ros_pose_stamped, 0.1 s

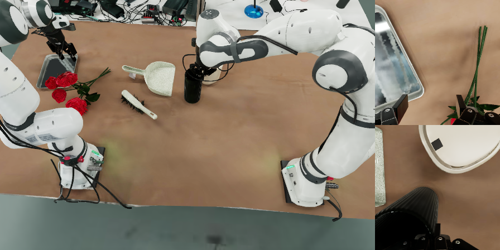R 412 -23 179, 0 0 -100, 2 -100 0, 7. L 495 696 160, -17 -9 -98, -22 -97 13, 70. Camera -289 14 1030, 45 2 -89, 7 -100 1
right_pose: {position: {x: 0.4124, y: -0.0231, z: 0.1792}, orientation: {x: -1.000, y: -0.012, z: 0.002, w: 0.001}}
right_gripper: {position: 0.0070}
left_pose: {position: {x: 0.4950, y: 0.6957, z: 0.1600}, orientation: {x: 0.988, y: -0.116, z: -0.081, w: 0.054}}
left_gripper: {position: 0.0695}

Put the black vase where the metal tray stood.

right_pose: {position: {x: 0.4130, y: -0.0223, z: 0.1812}, orientation: {x: -1.000, y: -0.012, z: 0.002, w: 0.001}}
right_gripper: {position: 0.0000}
left_pose: {position: {x: 0.4746, y: 0.6569, z: 0.1768}, orientation: {x: 0.988, y: -0.121, z: -0.090, w: 0.028}}
